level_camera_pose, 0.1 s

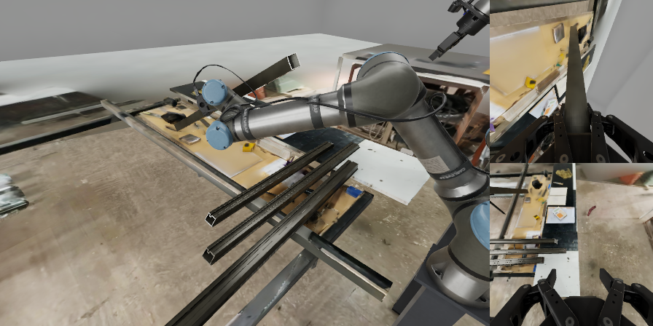R 730 211 1010, -34 88 34, 73 1 69, 88. L -75 371 998, 3 41 91, -38 -84 39, 45. Camera 711, 0 57 82, 100 0 0
R682553502466588534573501569088 L481593499503541591462416539045

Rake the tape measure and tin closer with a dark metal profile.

L481592499506543590460419542004
